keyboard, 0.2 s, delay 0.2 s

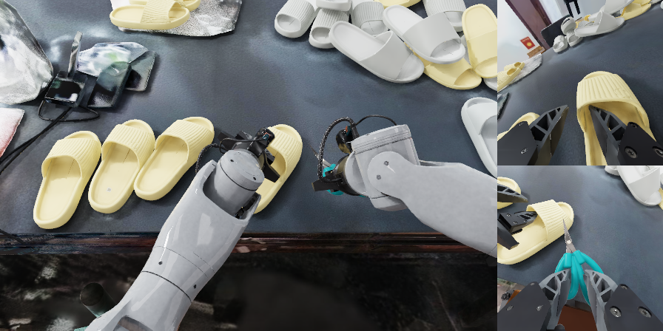R 183 646 444, -2 85 52, 96 -12 24, 22. L 17 691 572, 20 55 81, 78 41 -47, 33. Camera 756, 0 80 60, 100 0 0

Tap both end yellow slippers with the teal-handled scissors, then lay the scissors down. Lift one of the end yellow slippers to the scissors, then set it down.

R> x22 L> r1
